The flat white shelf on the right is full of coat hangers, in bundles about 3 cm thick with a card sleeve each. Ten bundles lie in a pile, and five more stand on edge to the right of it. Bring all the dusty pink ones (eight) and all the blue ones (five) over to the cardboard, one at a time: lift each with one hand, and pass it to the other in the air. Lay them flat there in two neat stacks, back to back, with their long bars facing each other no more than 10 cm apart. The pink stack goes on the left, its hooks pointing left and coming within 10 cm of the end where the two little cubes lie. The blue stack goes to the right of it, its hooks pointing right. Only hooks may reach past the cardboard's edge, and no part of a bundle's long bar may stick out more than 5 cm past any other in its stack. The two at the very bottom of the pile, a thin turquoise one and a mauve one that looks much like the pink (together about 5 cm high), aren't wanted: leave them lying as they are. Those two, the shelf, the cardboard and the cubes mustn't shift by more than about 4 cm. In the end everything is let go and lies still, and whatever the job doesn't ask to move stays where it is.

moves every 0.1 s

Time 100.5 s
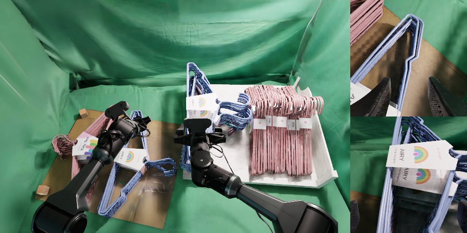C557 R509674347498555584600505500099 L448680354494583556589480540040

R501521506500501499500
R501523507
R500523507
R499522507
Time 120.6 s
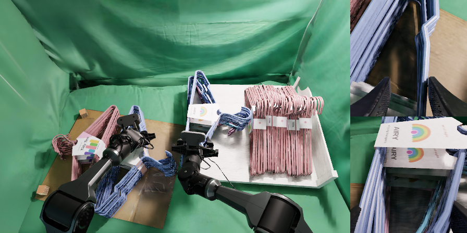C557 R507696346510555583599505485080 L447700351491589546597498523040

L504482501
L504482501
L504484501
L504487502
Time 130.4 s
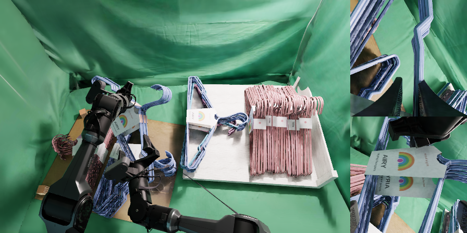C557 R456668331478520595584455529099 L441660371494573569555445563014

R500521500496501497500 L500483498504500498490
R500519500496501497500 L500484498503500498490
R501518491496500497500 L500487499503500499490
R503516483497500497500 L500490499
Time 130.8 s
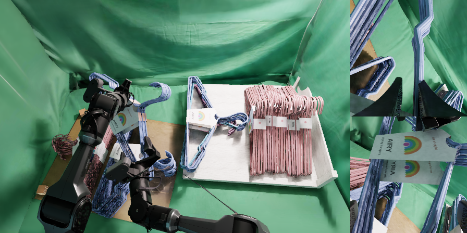C557 R456672330479524595584454530099 L441656371495570571554442561014

R507508473 L500496499
R508499464 L500498499
R511477469501499505500 L500502497499502501490
R514462478502499508500 L500504495498504503490
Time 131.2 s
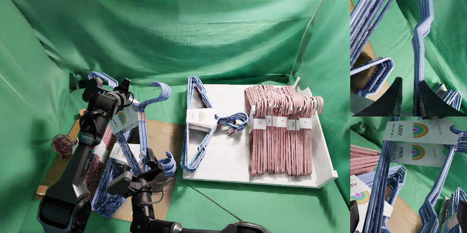C557 R459673320479525594582453531099 L441655370495570572555442560014

R513462487502499509500 L500505495497504503490
R523469495498502510500 L500509493495506505490
R533478499493505511500 L500512490494508507490
R534484501492505511500 L499513489493508508490
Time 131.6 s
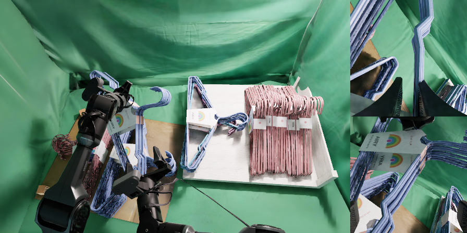C557 R464664318478525594586460531099 L441655369495571571562446557014

R536495505490506510500 L499513489493508508490
R539505510490507509500 L499514490492508508490
R541512513490508508500 L499515489492509508490
R527509509493505506500 L500513492494506506490
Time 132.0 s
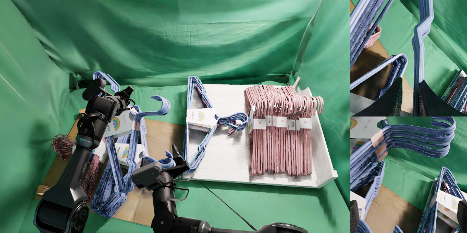C557 R479665320485534593593472525099 L440657366495574567573457553014

R524511509494504506500 L499515492494506506490
R525515510494503505500 L499516492493507507490
R530519512494504506500 L498518490492509508490
R522514509496503505500 L499515492494507506490
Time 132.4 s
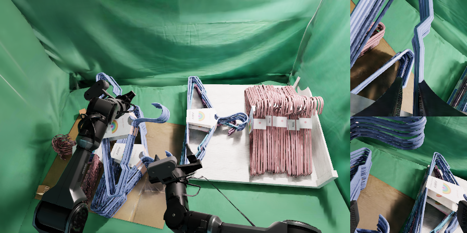C557 R488671323490539592595477520099 L440660364495577564580464549014

R521514509496503505500 L498515492494507506490
R523517511496504504500 L497515491494507507490
R528521514495505504500 L497517491493509508490
R520514510497504504500 L497514493494507506490
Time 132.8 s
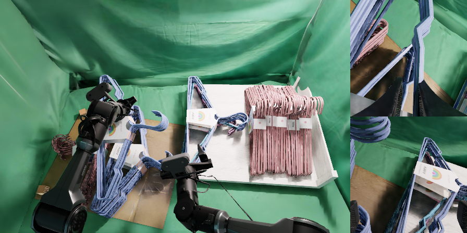C557 R496677326494543590597480516099 L440662362495579562585471544014

R519514512496506505500 L496515493494507507490
R520516516496508507500 L495516491494508508490
R521518517495509507500 L495517490493509508490
R516521521493513509500 L495523490492511510490
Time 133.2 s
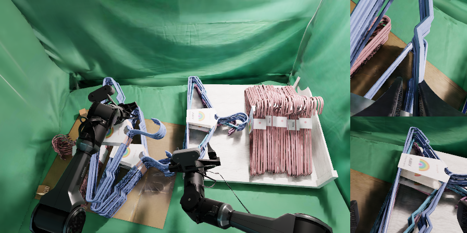C557 R505682331502546589599487505099 L439666359494581558591481536014

R509522522492514510500 L495528491491512511490
R502517518494511509500 L497525493492509509490
R499514516496508508500 L498524496493507507490
R498511514497505507500 L498523497494505505490
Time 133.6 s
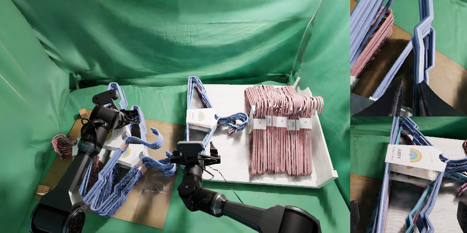C557 R507688336509552585600495493099 L438671357493584553595490528014

R497511514498504506500 L499525498494505505490
R496510512498503506500 L499525498495504504490
R495509510498502505500 L499523499495504504490
R495508509498502505500 L498521499495503504490
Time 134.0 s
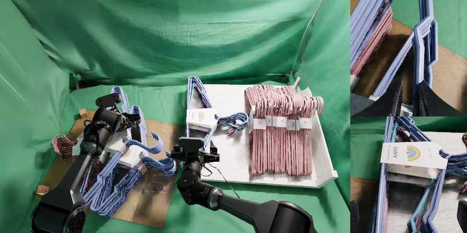C557 R507691339511554584599499488099 L439675356493586551596492525014

R495507508498501505500 L498520499495503504490
R495507508499501505500 L498520499495503504490
R495507508499501504500 L498521499495503504490
R496505506499501503500 L498518499496503504490
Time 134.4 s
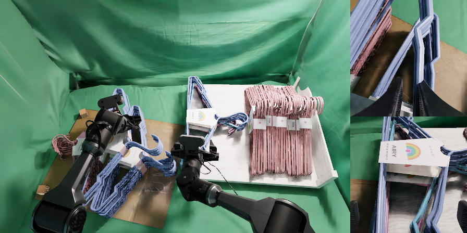C557 R507693341511555583599502485099 L439678356493587550597494523014

R496503504 L497515499496502503490
R496501503 L497512499497501503490
R496501502 L497511499497501502490
R496501502 L497511499497501502490
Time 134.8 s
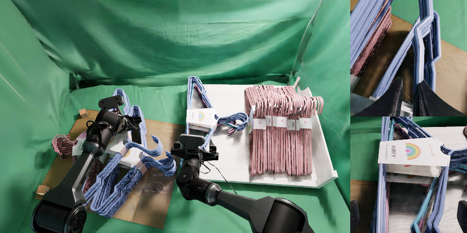C557 R507693342511555583599503485099 L439678356493587549597495523014

R496501502 L497511499497501502490
R496501501 L498510499497501502490
R498501501 L498507500
L498503500
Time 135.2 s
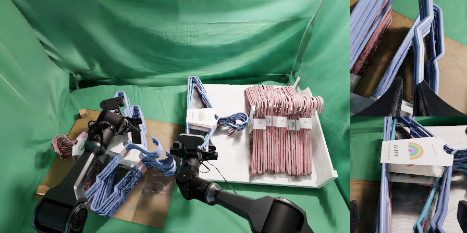C557 R506694342510556582599503485099 L438681356492588547598497522014

hold
hold
hold
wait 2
R501509503
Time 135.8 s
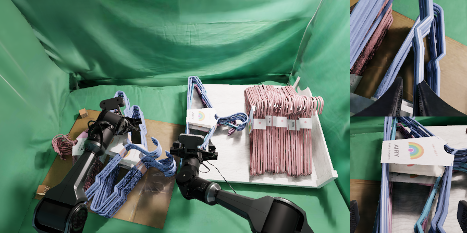C557 R506694342510556582599504485099 L438681356492588547598497522014

R503517506500499500500
R503519506
R503518505499498499500
R502515504
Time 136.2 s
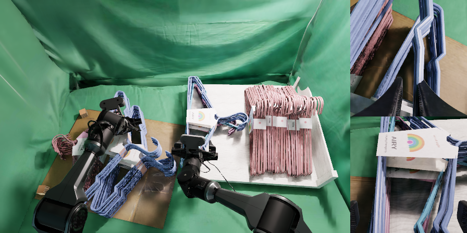C557 R507699344509557582599505485099 L438681356492588547598497522014

R502513504
R502512503
R502511502
R502508501
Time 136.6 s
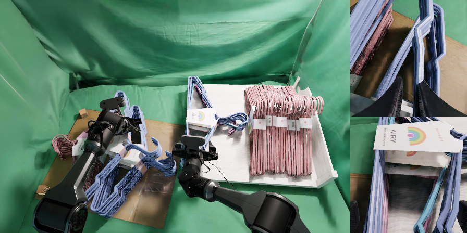C557 R507703345509557582599505486099 L438681356492588547598497522014

R502508501
R501508501
R501509501
R502507501
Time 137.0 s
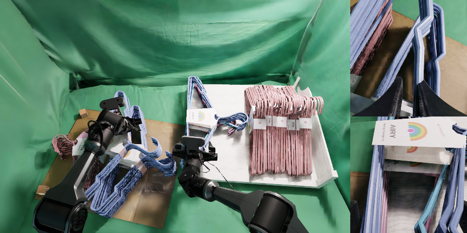C557 R507705346509557582599505486099 L438681356492588547598497522014

R502504500
R502502500
R502502499
R502502499500499499460
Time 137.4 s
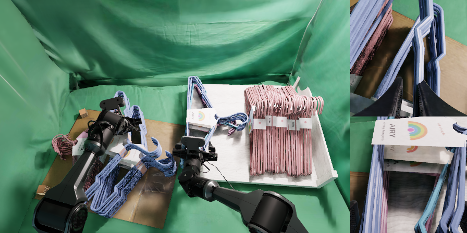C557 R507705346509557582599505486092 L438681356492588547598497522014

R502502499500499499460
R502502499500499499460
R502502499500499499460
R502502499500499499460
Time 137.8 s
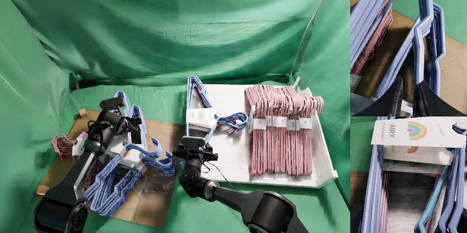C557 R507705346508556582599505487078 L438681356492588547598497522014

R501502500500500499460
R501502500
R501502500
R501502500
R501502500
R501502500
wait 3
R501491500501499500490
R500480500503497501490
R500466500505495499490
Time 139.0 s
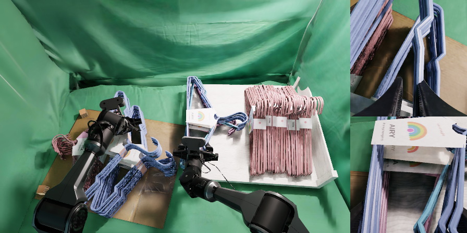C557 R507705345507557582599504488078 L438681356492588547598498522014

R500452501507493499490
R499454502508494500490
R497458504508496503490
R496460505508498505490
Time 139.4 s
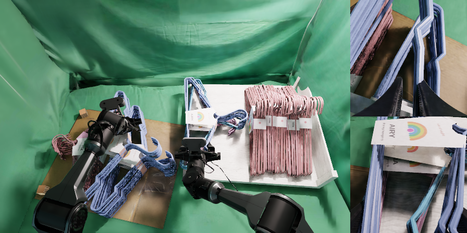C557 R508704344506558581600499494078 L438681356492588547598498522014

R496461506508499505490
R496460507509499506490
R496460507509499506490
R496465506508500505490
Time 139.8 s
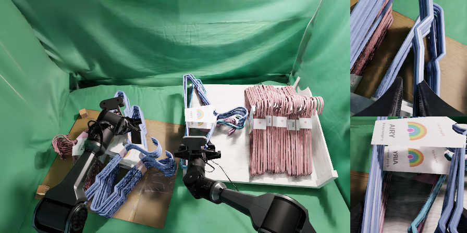C557 R508699345503555584600501495078 L438681356492588547598498522014

R497475505505500504490
R499487503503501502490
R501496501
hold
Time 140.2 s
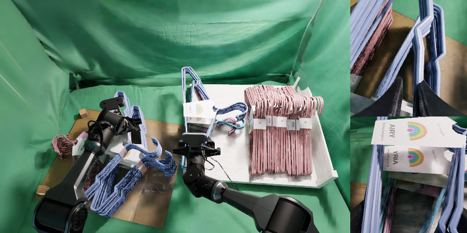C557 R507694346502552586600504495078 L438681356492588547598498522014

hold
hold
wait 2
R499490500
R500479500
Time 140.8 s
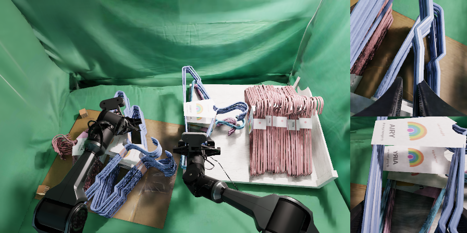C557 R507693346503551586600504495078 L438681356492588547598498522014

R500469500 L509505498
R501462499 L518510497
R501463499 L526521496
R501467498 L530529496
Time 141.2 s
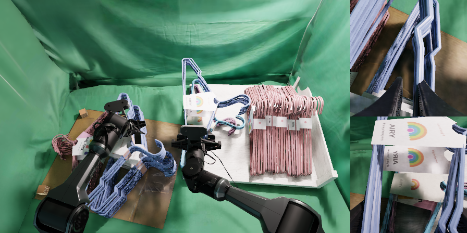C557 R507681347504551586600504494078 L442684354491588547598498522014

R500477498 L525532498
R498485498 L518532500
R497493499 L511525502
R496497499 L507519502
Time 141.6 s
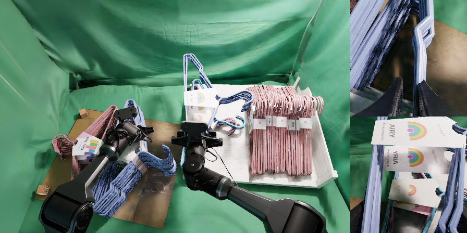C557 R508677347505551586600503492078 L447693353491588546597498523014

R496498499 L505512502
R495498499500497501490 L505507501
R495498499500497501490 L505504501
R495498500 L505504501
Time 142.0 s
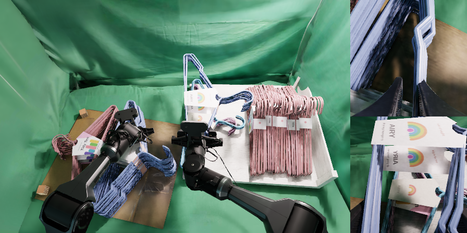C557 R508676346505551586600503493078 L447694353490588547597499523014

R495499500 L505504501501501499527
R496500500 L505504501501501499527
R497500500 L505504501500501499520
L503506498
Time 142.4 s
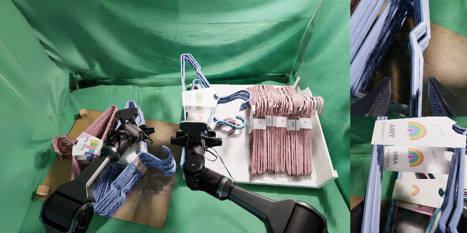C557 R507676346503551586600504495078 L447694354491587549598498521040

L502506497
L501506497
L501506498
L501505498
L501503499
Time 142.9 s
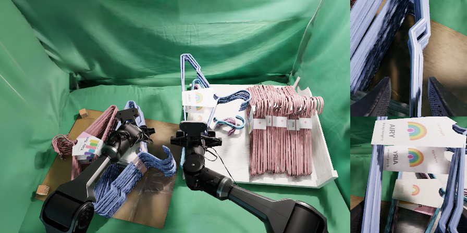C557 R506676346502551586600504495078 L448694354491587548598498521040

L501497497
L501490495
L501478492
L501466489
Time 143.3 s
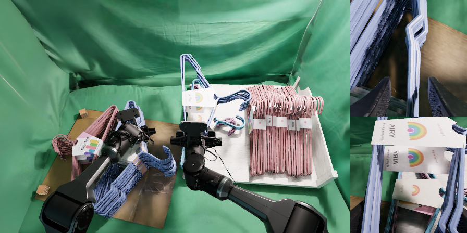C557 R506676346502551586600504495078 L449692353492588547598498521040

R494496497501499498490 L499454493503496497500
R488491494502497497490 L498449498506492494500
R488490494502497496490 L497457501507492494500
R479488488504495494490 L495458500507490493500
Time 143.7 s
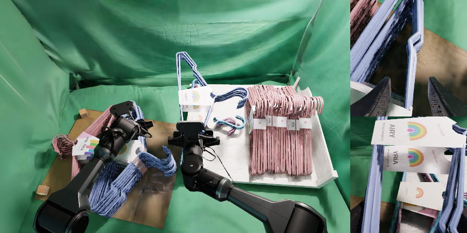C557 R504673346500550587600502498078 L449680352493586551596492527040

R472486484506494492490 L494457499507488492500
R471487484506494492490 L493458499507488491500
R466489484507493490490 L491458499508487490500
R463492485508492488490 L489459499508486490500
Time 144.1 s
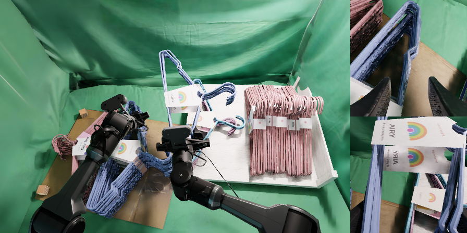C557 R495668341497545589600497505078 L448670352495583556592482536040

R467495487507494488490 L487462499507487491500
R465497486508493488490 L485462498507486490500
R463498485508493487490 L483461498508486490500
R466499486508494489490 L484464498507487490500
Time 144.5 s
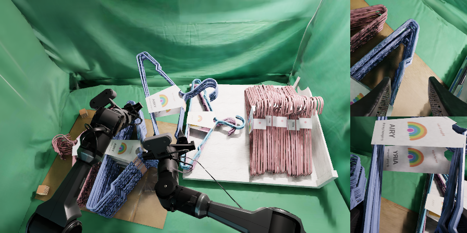C557 R484666337493540592598485514078 L446659353495579561584470546040

R464499485508493488490 L483463499508487490500
R463500483509493488490 L482463499509487489500
R468500485509494490490 L484467498508488490500
R468500484510493490490 L484467499508488490500
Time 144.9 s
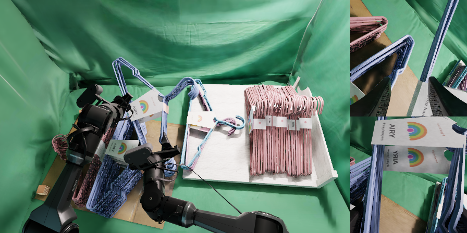C557 R470666332487533594593472523078 L442649353496574567572456553040

R470500485510494491490 L485470500508488490500
R472499486509494491490 L485472500508488490500
R481499490507496494490 L488478499506491493500
R485503493506498495490 L490483500505493494500
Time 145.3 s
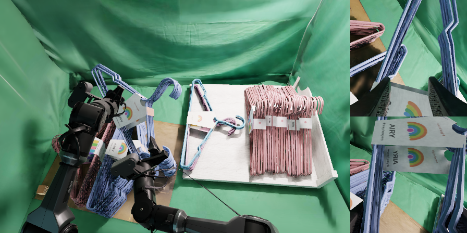C557 R463666329483528594589462527078 L439643354495570571563447557040

R486506496506498496490 L492487501504493494500
R487507497505499495490 L493489502503493494500
R489507498505499496490 L493489502503494495500
R489506497504499496490 L494491502503495496500
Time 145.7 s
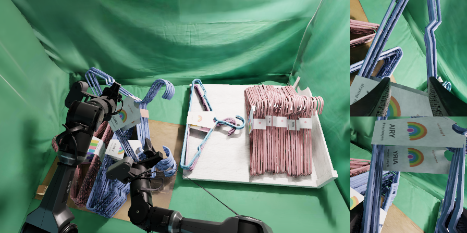C557 R458668328482525595586457528078 L439640355495568573555441559040

R490504497504499497490 L494494503502495497500
R491503496504499497490 L494494503502495497500
R491504496504498498490 L494494504502495497500
R492503497504499498490 L494494503502496497500
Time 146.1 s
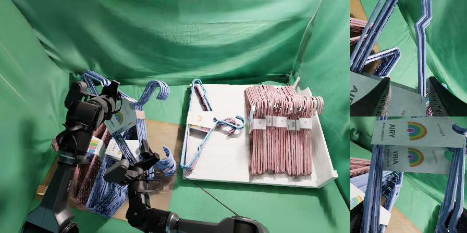C557 R456669328481523595584453528078 L438640356495568574551438560040

R494502497503499499490 L494494502501497498500
R496501497 L495494502
R497500498 L496495501
R497500498 L495497500
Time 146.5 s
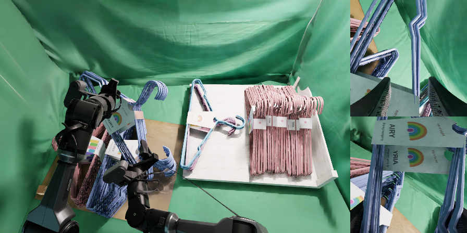C557 R455669328480522595583452528078 L438639356495567574550437560040

R498500498 L495497499
R498500498 L496498499
R499500498 L498498499
hold
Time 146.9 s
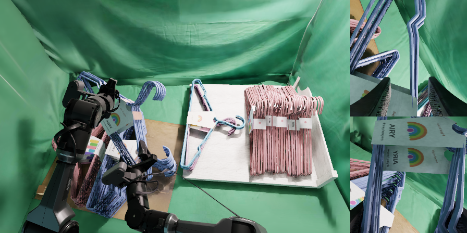C557 R455669327479521596583452529078 L437639356494567574549437561040

hold
hold
hold
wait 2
L499509509
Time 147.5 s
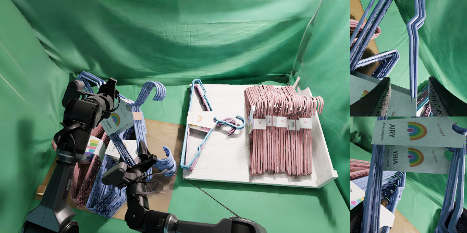C557 R455669327480521596583452528078 L437639356494567574549437561040

L499518518500499501500
L500524524
L502527526499500501500
L501522521
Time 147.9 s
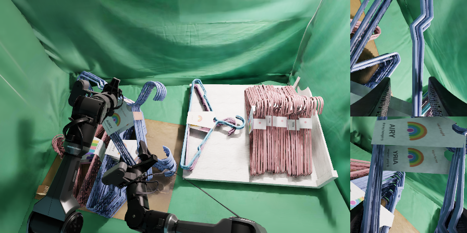C557 R455669327480521596583452528078 L437646363493569573548438563040

L501516516
L500509509
L500505505
L501504503
